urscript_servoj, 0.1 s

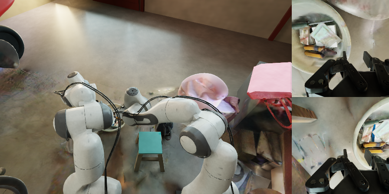R joints 12 21 30 -114 -13 141 70, 486 173 172, 10 15 -98, 36 92 18, 44. L joints -6 24 30 -109 -26 125 57, 586 452 157, 3 -16 -99, 36 92 -14, 43. Camera -114 45 1134, 65 0 -76, 4 -100 3
servoj([0.2142, 0.3723, 0.5286, -1.9847, -0.2342, 2.4611, 1.2248]) # right
rq_move(126) # right
servoj([-0.1082, 0.4134, 0.5149, -1.8993, -0.4558, 2.1785, 0.9945]) # left
rq_move(128) # left

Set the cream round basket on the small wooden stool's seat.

servoj([0.2646, 0.4904, 0.4902, -1.9138, -0.2971, 2.4947, 1.2411]) # right
rq_move(127) # right
servoj([-0.0888, 0.4576, 0.4993, -1.8952, -0.5138, 2.1747, 1.0178]) # left
